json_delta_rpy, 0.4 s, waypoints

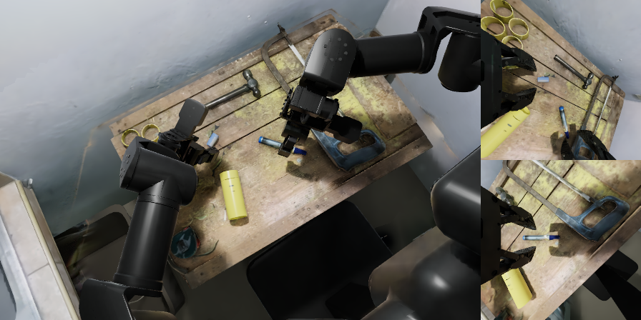R 370 -11 71, 5 5 -100, -60 80 1, 47. L 486 178 62, 20 -43 -88, -90 -43 0, 46. Camera 189 254 966, 22 -14 -96, -55 -84 0

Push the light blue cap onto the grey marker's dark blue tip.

{"right": {"position": {"x": 9.5, "y": 5.6, "z": -48.8}, "rotation": {"roll": 0.4, "pitch": -0.7, "yaw": 1.8}}, "left": {"position": {"x": 10.2, "y": -21.2, "z": -42.9}, "rotation": {"roll": 0.1, "pitch": 0.0, "yaw": -0.1}, "grip": 0.48}}
